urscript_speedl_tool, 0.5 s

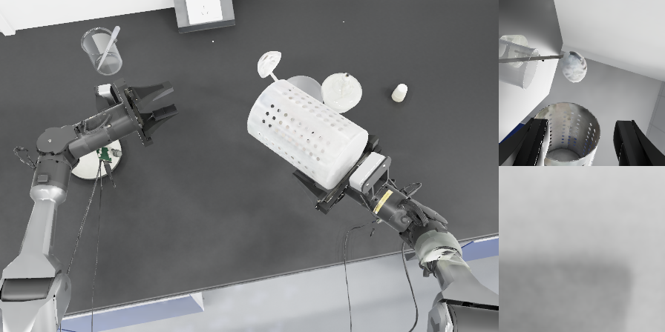R 131 796 353, -74 11 66, 67 0 74, 99. L -152 770 456, 88 0 48, -12 -97 22, 42. Camera 990, 0 92 39, 100 0 0

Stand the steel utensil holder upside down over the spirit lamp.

speedl(in_tool([-0.019, 0.109, -0.080, -0.38, 0.01, 0.03]), a=5) # right
rq_move(0) # right
speedl(in_tool([0.000, 0.000, 0.002, 0.00, -0.01, 0.01]), a=5) # left
rq_move(147) # left
